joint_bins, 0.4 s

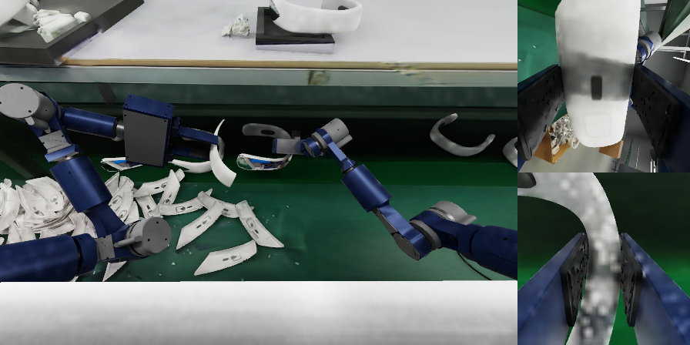R joints -52 94 58 -67 -7 63 37, 719 -122 75, 71 3 -70, -2 -100 -6, 20. L joints -126 -116 73 -112 -47 126 -39, 490 116 301, 8 -92 -38, 4 -38 93, 48. Torso joints 521. Base. Head 0 52. Camera 116 1 676, 62 0 -78, 0 -100 0

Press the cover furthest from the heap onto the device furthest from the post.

101 134 122 54 100 209 170 0 125 123 152 118 151 126 124 9 128 128 128 128 128 128
